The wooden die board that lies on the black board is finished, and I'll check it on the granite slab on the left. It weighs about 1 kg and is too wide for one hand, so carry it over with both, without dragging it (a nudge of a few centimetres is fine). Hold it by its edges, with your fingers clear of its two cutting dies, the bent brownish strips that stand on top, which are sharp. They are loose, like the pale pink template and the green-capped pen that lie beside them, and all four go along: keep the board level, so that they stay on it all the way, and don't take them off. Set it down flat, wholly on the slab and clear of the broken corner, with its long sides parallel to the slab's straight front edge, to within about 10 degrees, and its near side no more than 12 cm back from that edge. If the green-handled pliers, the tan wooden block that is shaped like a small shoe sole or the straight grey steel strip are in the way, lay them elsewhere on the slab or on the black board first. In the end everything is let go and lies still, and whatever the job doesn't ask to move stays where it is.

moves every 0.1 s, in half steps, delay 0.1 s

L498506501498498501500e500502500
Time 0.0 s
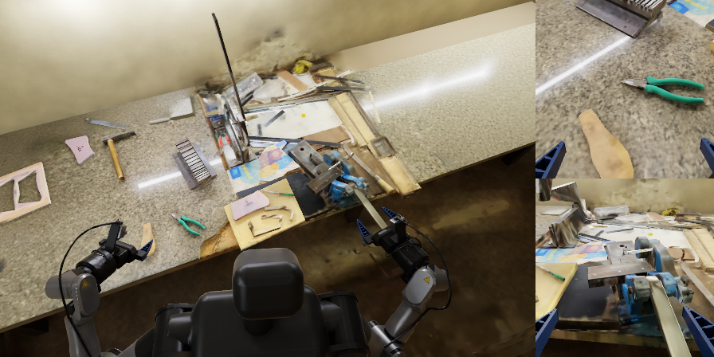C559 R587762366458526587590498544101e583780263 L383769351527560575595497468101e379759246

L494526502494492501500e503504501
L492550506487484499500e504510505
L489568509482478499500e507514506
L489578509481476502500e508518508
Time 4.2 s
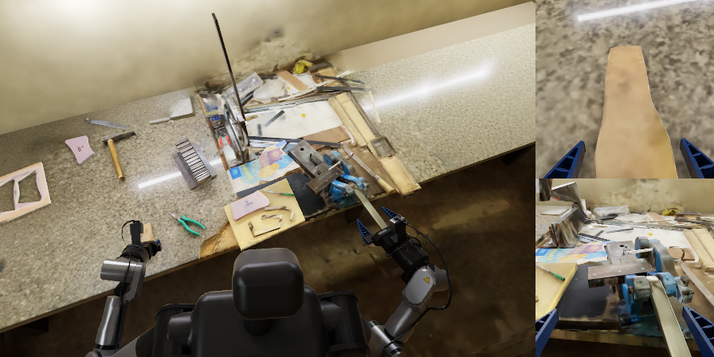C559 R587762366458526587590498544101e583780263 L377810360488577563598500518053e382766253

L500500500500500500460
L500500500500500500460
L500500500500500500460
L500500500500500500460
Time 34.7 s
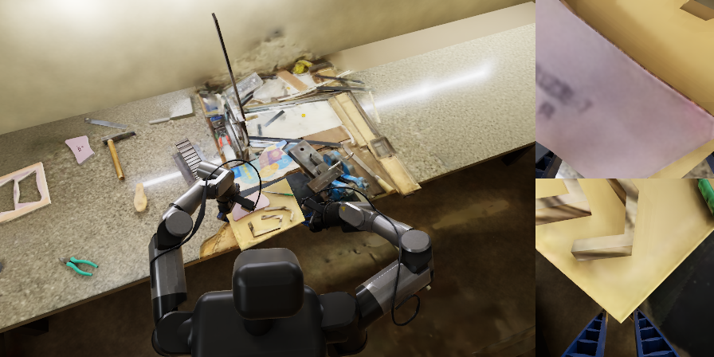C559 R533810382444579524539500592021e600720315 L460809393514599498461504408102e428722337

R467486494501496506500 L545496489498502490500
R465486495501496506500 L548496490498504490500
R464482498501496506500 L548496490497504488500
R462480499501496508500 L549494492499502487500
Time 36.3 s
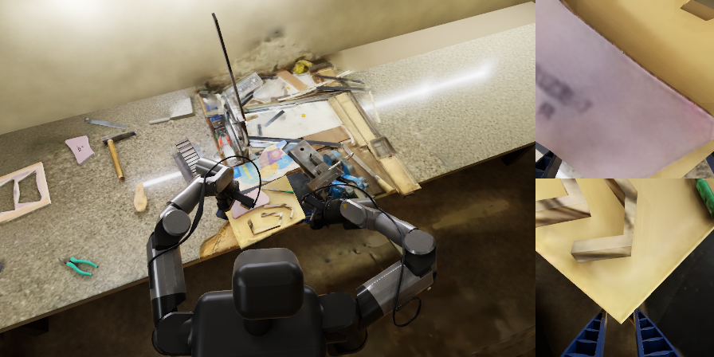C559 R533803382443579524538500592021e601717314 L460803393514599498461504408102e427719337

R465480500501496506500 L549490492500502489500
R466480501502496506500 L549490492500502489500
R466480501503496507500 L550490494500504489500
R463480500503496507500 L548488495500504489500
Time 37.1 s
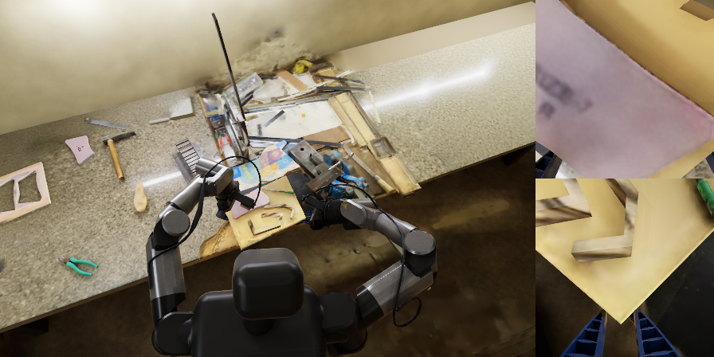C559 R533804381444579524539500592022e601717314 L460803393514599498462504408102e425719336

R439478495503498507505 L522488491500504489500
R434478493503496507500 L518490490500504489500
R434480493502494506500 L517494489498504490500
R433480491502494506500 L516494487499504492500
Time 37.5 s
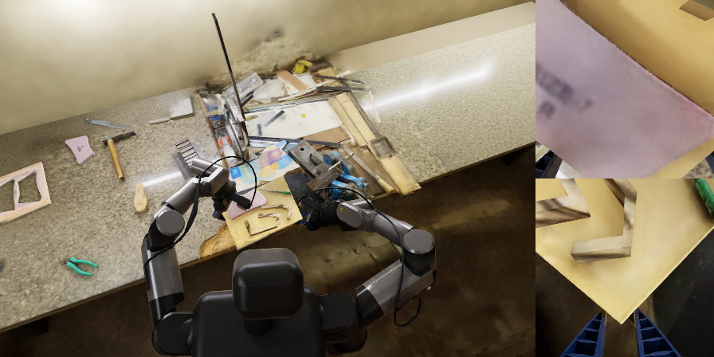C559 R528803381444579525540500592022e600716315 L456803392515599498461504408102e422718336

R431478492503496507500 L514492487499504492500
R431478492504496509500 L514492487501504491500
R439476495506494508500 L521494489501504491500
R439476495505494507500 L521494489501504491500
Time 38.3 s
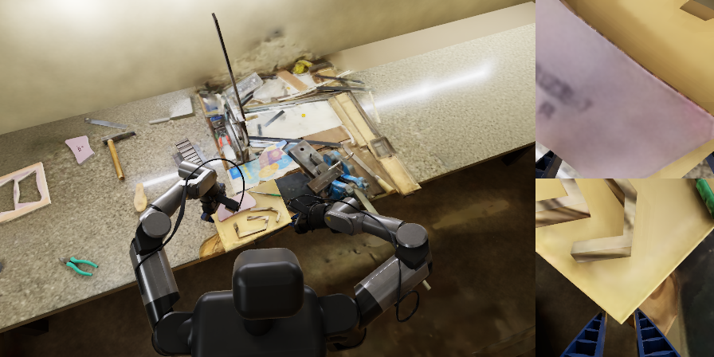C559 R517803377444579525541500591022e596714320 L445803390514599498460504408102e413716333

R432474494506494508500 L514492487500504489500
R432474494506496508500 L515494489500504489500
R438472496506496508500 L520494491499504492500
R438472498506494508500 L520492491499504492500
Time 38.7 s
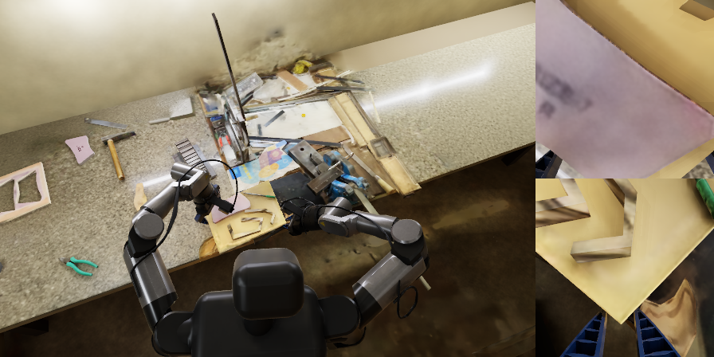C559 R512803376445579525541500591022e594713322 L440803389514599498460504408102e409716332

R435470495507494510500e488508514 L517492489499504492500
R431470492505494511500e488510514 L515494489499504492500
R431472490505494511500 L515496489499504492500
R431470490505494511500 L514496487499504492500
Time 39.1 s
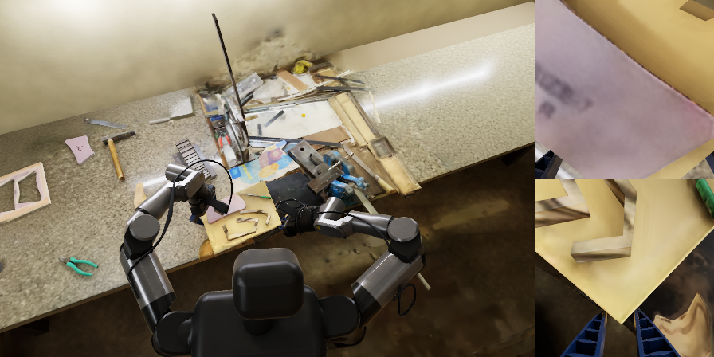C559 R506803375444579525542500591022e591714324 L434803387514599498460504409102e406715330

R431468490505494511500 L515494489501504491500
R429468491505494511500 L515494489501504491500
R431468490505492511500 L516494491498504490500
R433470489505492511500e485512515 L516496491498506490500
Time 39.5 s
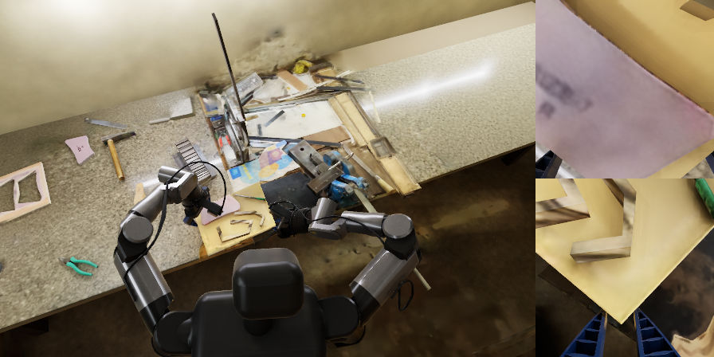C559 R501803373444579525542501591022e589714326 L429803386514599498459504409102e403715328

R433470489507494510500e485514515 L518494490498504490500
R433470489505494511500 L517492489499504492500
R432470488504492509500 L517494489499504492500
R431470486504494509500 L515494489500504489500
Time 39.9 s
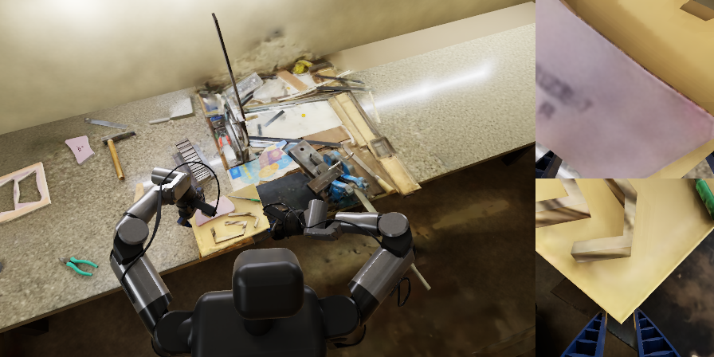C559 R496803372445579526542500591021e587716329 L423803385514599498459504409102e400715327

R431468486503494512500 L515494489500504489500
R431468486503492512500 L516494491499504492500
R438470487504492509500 L521494493499504492500
R436470488505494511500 L518494492498504490500
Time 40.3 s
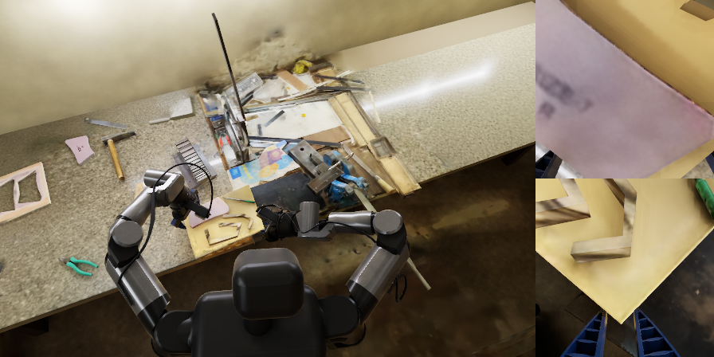C559 R490803370445579526542500591021e583718331 L418803384514599498459504409102e397714325

R431468486505494511500 L516494491498504490500
R431468486503492512500 L516494491498504490500
R434468487503492512500 L516494491498504490500
R434468489504494509500 L516494491500504489500
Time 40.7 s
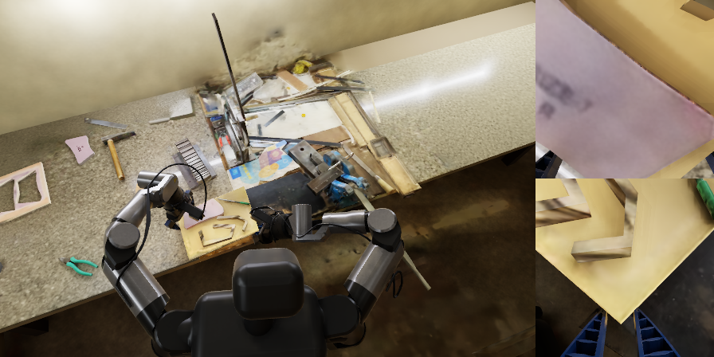C559 R483803368444579526542501591021e579720334 L411803382514599498458504409102e394715323

R434468489504494509500 L514494492500504489500
R435470486505494511500 L517496493498504490500
R441470490505494511500 L524494494498504490500
R441470488504492509500 L521494493498504490500
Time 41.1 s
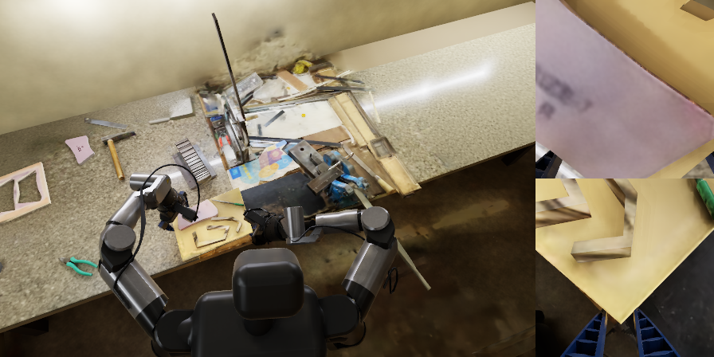C559 R479803367445579526543500590021e576721336 L407803381514599497457503410102e392715321

R439468489504494509500 L518494492498504490500
R435468491505494511500 L515494494498504490500
R435466491505494511500 L515494494500504489500
R437468490504494509500 L514496492498502490500
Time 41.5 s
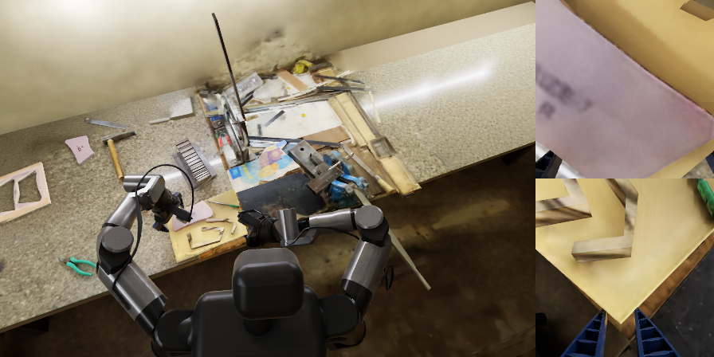C559 R472803365445579526543500590021e571723338 L401803380514599497457504410102e391715320

R437468490504494509500 L516496491498504490500
R437468490505494511500 L515494494499504492500
R442466492505494511500e479514507 L522494495499504492500
R442468492504494509500 L520496496498504490500
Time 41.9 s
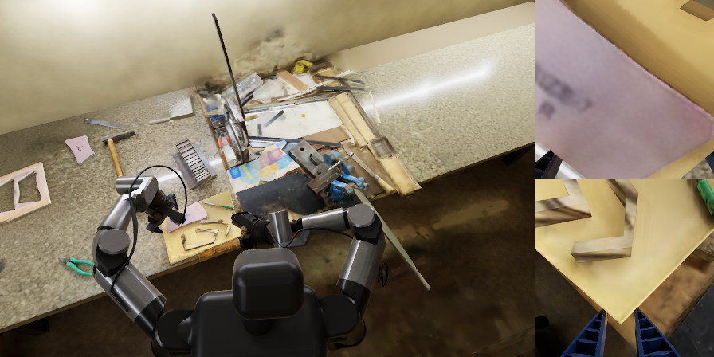C559 R467803364445580526543500590021e566725340 L396803379513599497456504410102e389715318

R436468488503494512500 L515498494498504490500
R436468488503494512500 L514498492498504490500
R437468490505496511500 L515498494498504490500
R437468490505496511500 L515498494498504490500
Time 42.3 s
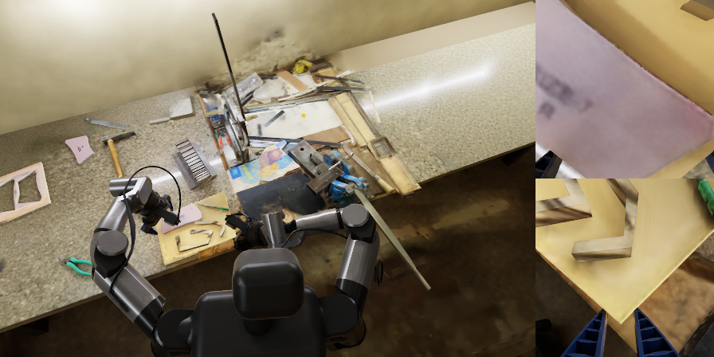C559 R462803362445579526544500590021e563728341 L391803378513599497456503410102e388716318

R437466490504494509500e472522505 L514498492498504490500
R438466492504494509500e471526504 L515496494498504490500
R444468491503496512500 L521498493498504490500
R444470491503496512500 L522498495497504488500
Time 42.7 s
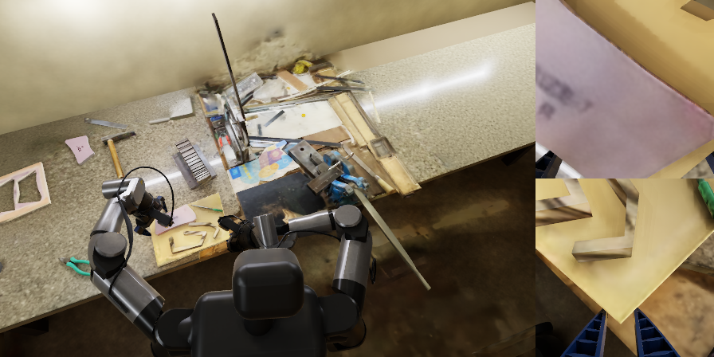C559 R456803361445579526544500590021e557731342 L384803377513599497456503410102e387717317

R441470490503496512500 L517500495497504488500
R440468491503496512500 L516500496498504490500
R441468490504496509500e470522500 L517500495498504490500
R440468491504496509500e468526501 L516500496498504490500
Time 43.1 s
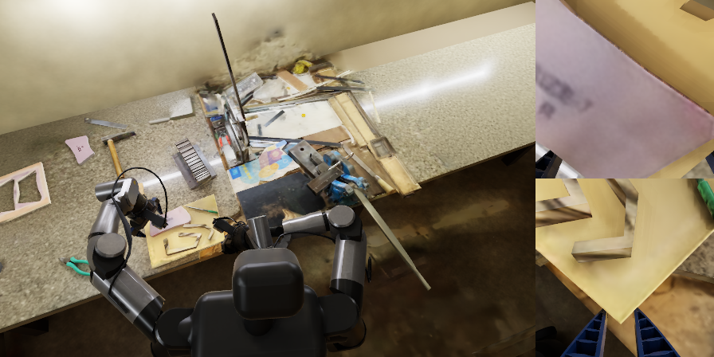C559 R451803359446580527544500590021e553734343 L380803376513599497455503411102e386718316

R439470489503496512500 L513500495498504490500
R440470491503496512500 L516502496498504490500
R447470492503496512500 L523502497498504490500
R447470492504498509500e472520496 L523502497498504490500
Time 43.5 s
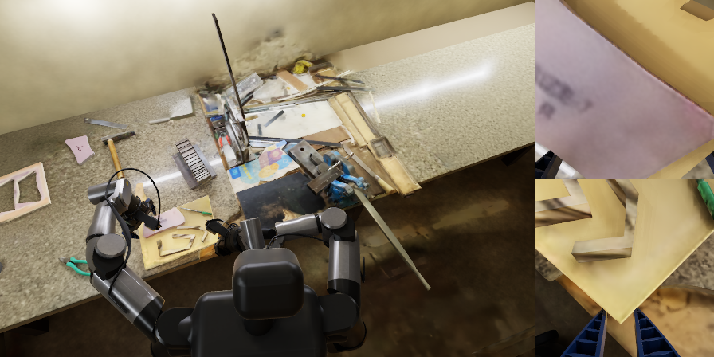C559 R445804358446579527545500589021e547738342 L373804374513599497455503411102e386719316

R445470493504498509500e470522495 L519502498501504491500
R441472488501496513500 L516504496499504494500
R441470488503496512500 L514504496500504496500
R438468487503496512500 L512504497500506496500
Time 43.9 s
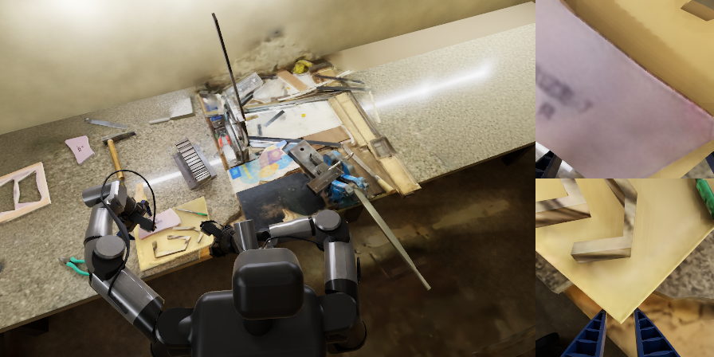C559 R440805356446580527546500589021e542741342 L368804373511599499455504411102e385719315

R438468487503496512500 L512504497500506496500
R439468489503496512500e466520493 L512506497500504496500
R444466491505496511500e470520491 L516506496499504494500
R443468487503496512500 L514506496499504494500
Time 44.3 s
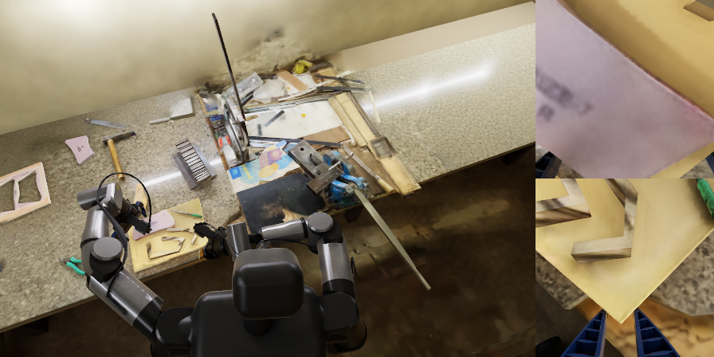C559 R435805355446580528546500589021e537743341 L364804372508600500455504411102e384719314

R441470488503496512500 L512506497500504496500
R441470488503496512500 L510508498500504496500
R440468486503496512500 L510508498500506496500
R440468486503496512500 L510508498501504497500
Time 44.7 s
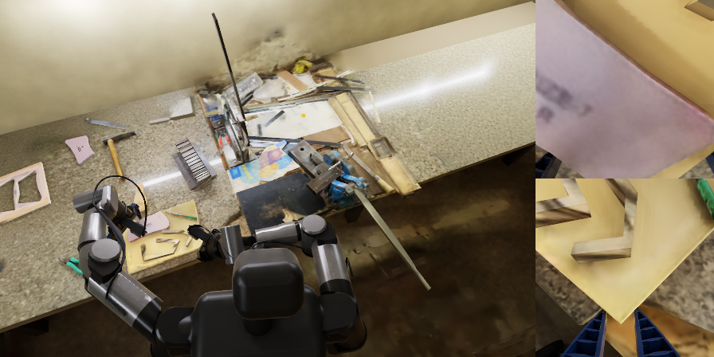C559 R429805354446580528546500589021e531745339 L357805371505600502454504411102e382720312

R441470488503496512500 L509508496
R440472486502496510500 L509510496500504496500
R445470488502496510500 L514510498
R447472488503496512500e471506488 L514510498500504496500
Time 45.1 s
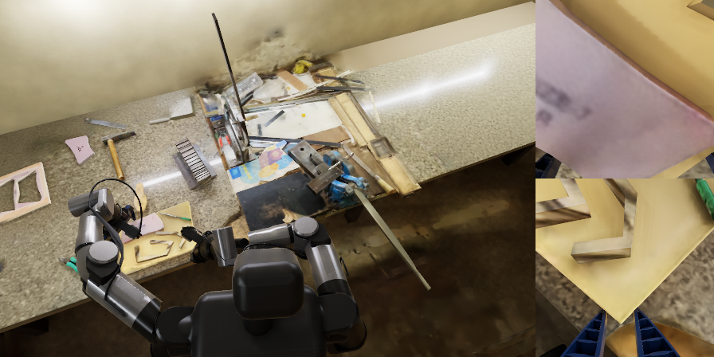C559 R424806352446580528547500589021e525745338 L352806370502600503454504411102e381720311

R444472487503496512500e469506487 L513510499501504497500
R441474484502496510500 L510512498499504498500
R444474485502496510500 L510512498498504496500
R442472486502496510500 L510512498500504496500
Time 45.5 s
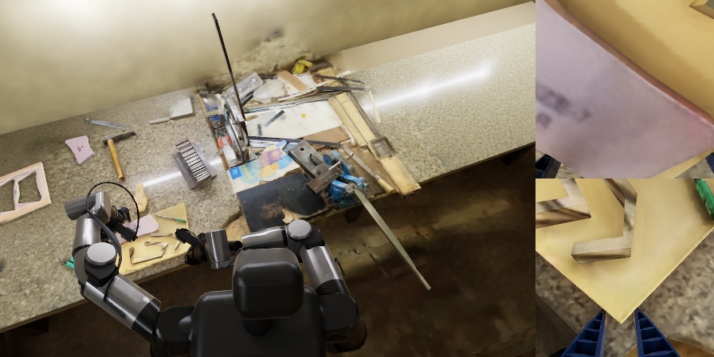C559 R418807351446579528547500588021e520746335 L347806368498600505454503412102e380720309

R442474486502496510500 L509514501501504497500
R441474484503496512500 L507512497501504497500
R445472484503496512500 L513512499501504497500
R458474487500494511500 L522512500499504494500
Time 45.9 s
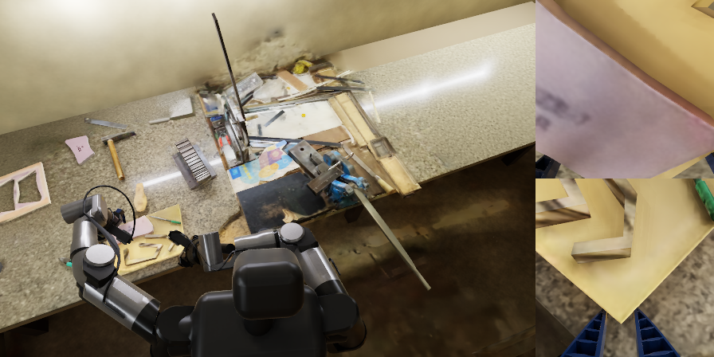C559 R413807349447580529548500588021e515746333 L341807368494600507453504412102e379720308

R468478492500494511500 L529514503499502492500
R473480494502496510500 L530512505499502492500
R476482495501498508500 L531512506499502494500
R478486494501498508500e494490501 L529512507498504494500
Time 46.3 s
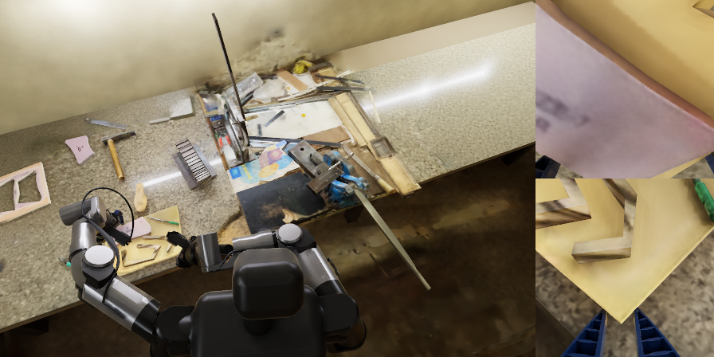C559 R412808350446579529547500588021e514746333 L341808367493599508453504412102e379721308

R480488493501496506500 L528512504498504494500
R482488494502496506500 L525512502498502494500
R486490497502498506500 L521510504
R488492497 L519510503
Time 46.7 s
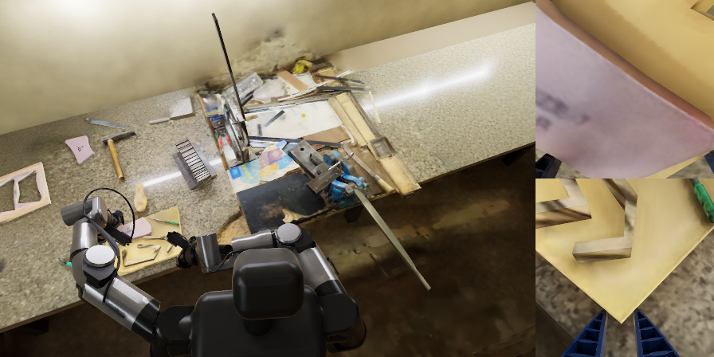C559 R412809350446579529548500588021e514746333 L341809368493599507453503412102e379721308

R490496496500498504500 L516510502498500496500
R492496497499498503500 L513510501
R495496498 L512508502499502498500
R495498498501500502500 L507506501
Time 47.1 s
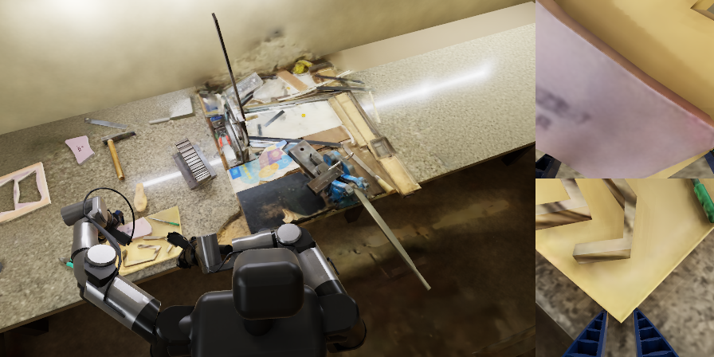C559 R412809349446579529547500588020e514746333 L341809368493600507453503412102e380722309

R497500499 L504506500500500500500
R501496497 L501504502
R507494495 L498500505
R508486494 L498490505
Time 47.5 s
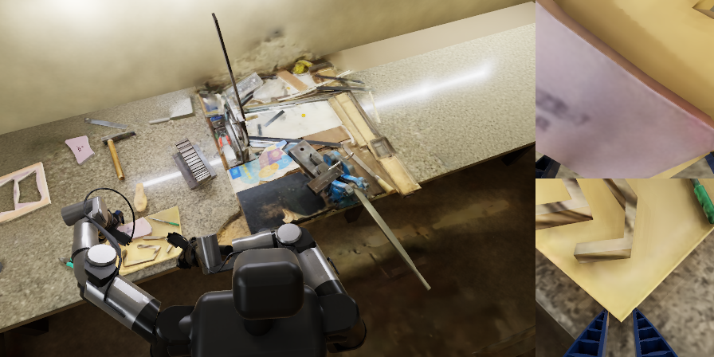C559 R413808348445579529547500588018e515745334 L340809368493600507453503412101e380721309

R511478495 L498480501
R512448497 L499448503
R513420499 L498422501
R505442502 L501448502
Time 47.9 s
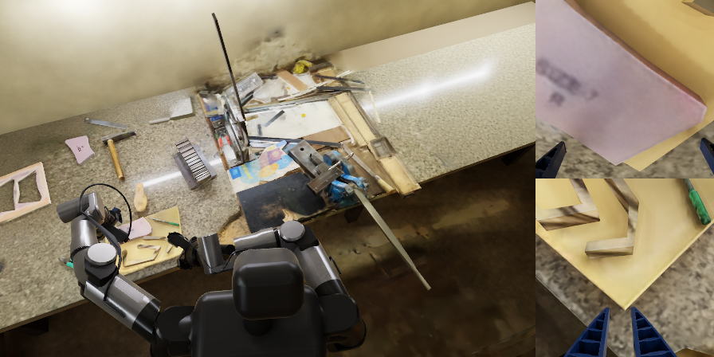C559 R415798347446579529547500588018e516743335 L340799369493599508453504412101e380719309

R502480504 L501486502
R503500503
R504500505
R503500503
R503500503
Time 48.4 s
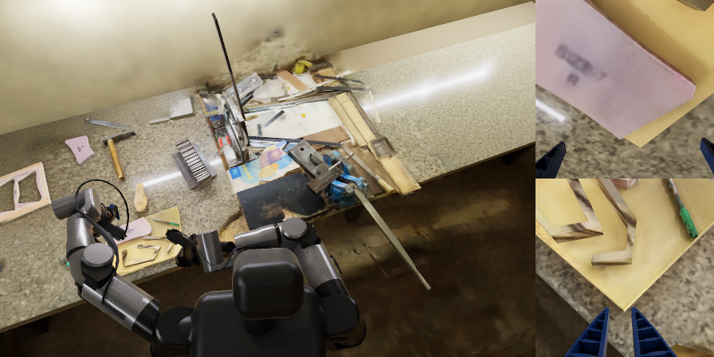C559 R415797347445579529547500588018e517740336 L340798369493599508453504412101e380717309

hold
hold
R504470500499500498540 L500470500
R509440501499500498540 L500440500
R513422505503500501540 L501422502
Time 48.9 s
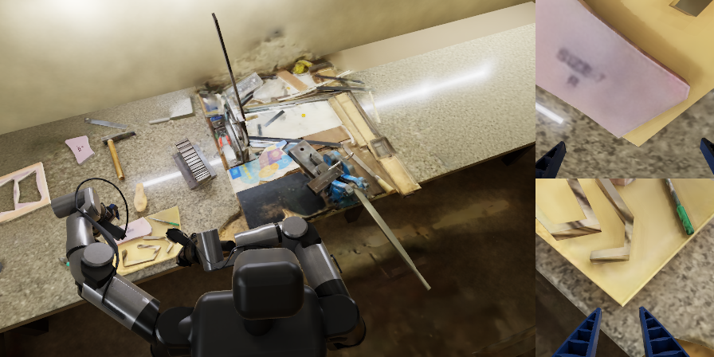C559 R416792347447580528547500588050e517738337 L340793368494600506453503412101e380715308

R519422505503500501540 L506424498
R510452504501498502537 L506456499
R501482502501498502521e506480504 L503486503
R500500500500500500507e501488502
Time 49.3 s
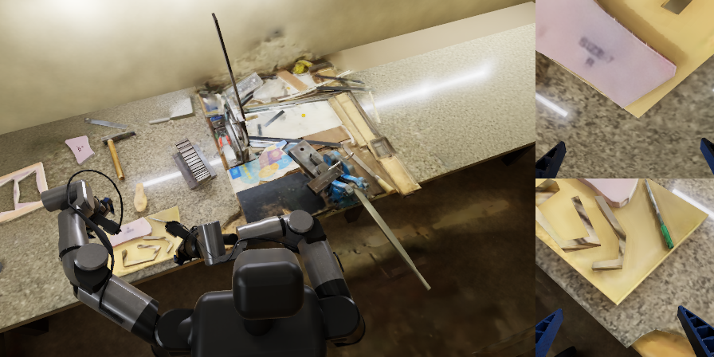C559 R419782348446579529547500588099e519732339 L341783368493600507453503412101e380710307

hold
hold
hold
hold
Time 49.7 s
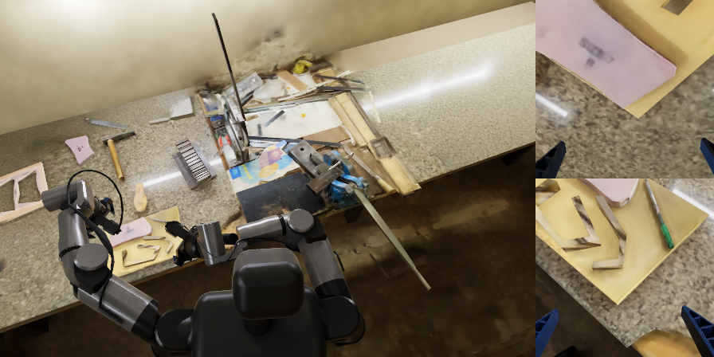C559 R419782348446579529547500588099e519731339 L341783368493600507453503412101e380710307

hold
hold
hold
hold
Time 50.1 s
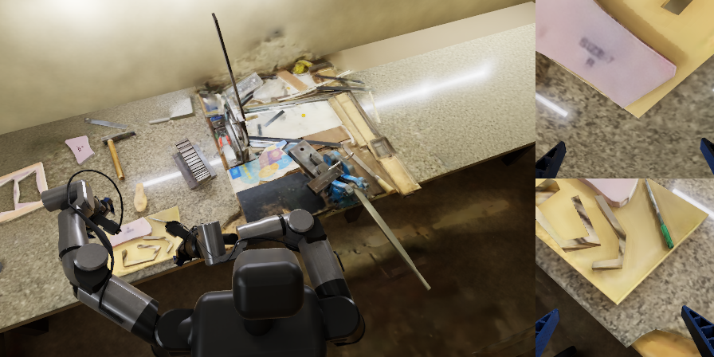C559 R419782348446579529547500588099e519731339 L341783368493600507453503412101e380710307

hold
hold
hold
hold
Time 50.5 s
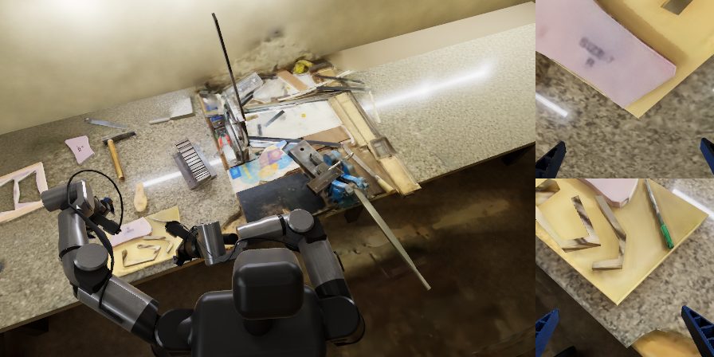C559 R419782348446579529547500588099e519731339 L341783368493600507453503412101e380710307

hold
hold
hold
hold
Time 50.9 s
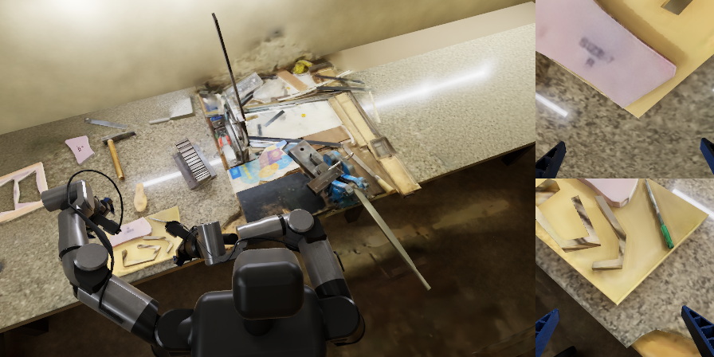C559 R419782348446579529547500588099e519731339 L341783368493600507453503412101e380710307

done
